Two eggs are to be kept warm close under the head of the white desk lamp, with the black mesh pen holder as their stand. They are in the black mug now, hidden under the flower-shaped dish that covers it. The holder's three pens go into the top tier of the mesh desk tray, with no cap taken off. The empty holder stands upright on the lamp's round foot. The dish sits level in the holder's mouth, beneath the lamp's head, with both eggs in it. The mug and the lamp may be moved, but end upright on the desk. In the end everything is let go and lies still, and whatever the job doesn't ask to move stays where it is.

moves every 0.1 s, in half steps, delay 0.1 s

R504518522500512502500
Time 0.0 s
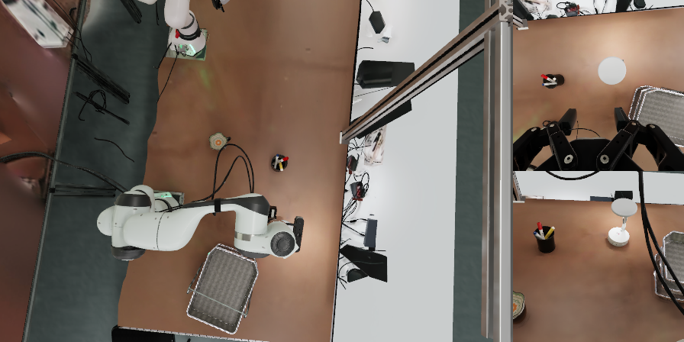C584 R516778224502600504488504401064e400717228

R507534543502524502500
R512546559502528502491
R511542553502528502491
R510538549502528502488
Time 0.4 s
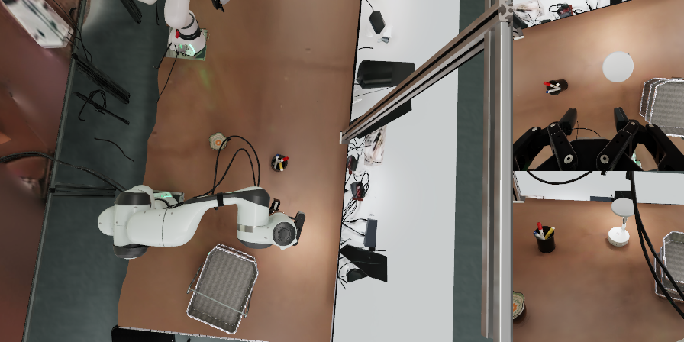C584 R517785233501600505471505404060e401717229

R511540551502528502495
R509542553500528502491
R509540553502526502495
R511540553502526502492
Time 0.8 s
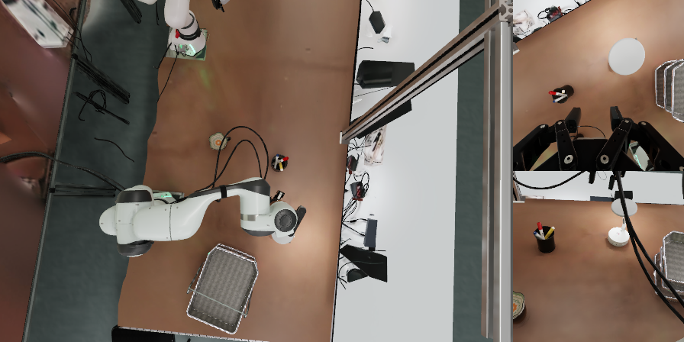C584 R519793244500600506452505412048e403718231

R510540549502528502500
R511540551502528502492
R509540553502528502495
R509540551502528502491
